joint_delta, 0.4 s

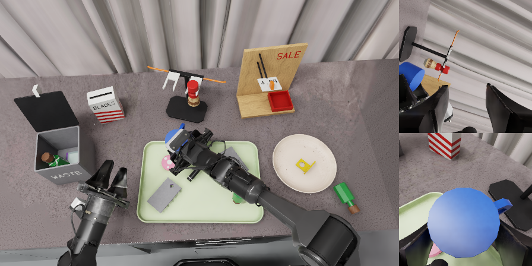R joints 46 99 -72 -15 11 6, 373 57 96, 62 55 -56, 72 -67 15, 66. L joints -30 37 -20 -42 -22 -72, 258 201 207, 96 -29 4, 7 38 92, 44. Camera 17 -8 848, 46 0 -89, -3 -100 -2

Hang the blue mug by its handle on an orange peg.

R436479544444401421490 L500500500500500500501
